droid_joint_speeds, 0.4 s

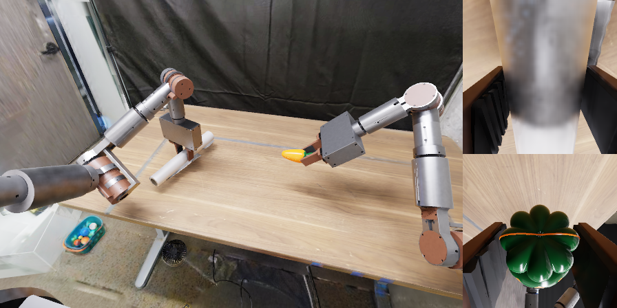R joints -38 89 96 -74 43 112 120, 672 -76 173, 1 67 -74, -100 1 0, 36. L joints -141 -79 117 -78 -35 118 -22, 705 334 66, 0 -1 -100, -32 -95 1, 43. Torso joints 504. Base. Head 14 40. Camera 146 20 592, 74 18 -65, 24 -97 0

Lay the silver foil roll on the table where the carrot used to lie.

[0.00, 0.00, 0.00, 0.00, 0.00, 0.00, 0.00, 0.56, 0.09, 0.11, -0.14, -0.08, 0.07, 0.03, -0.54, 0.49, 0.000, 0.000, 0.000, 0.000, 0.00, 0.00]
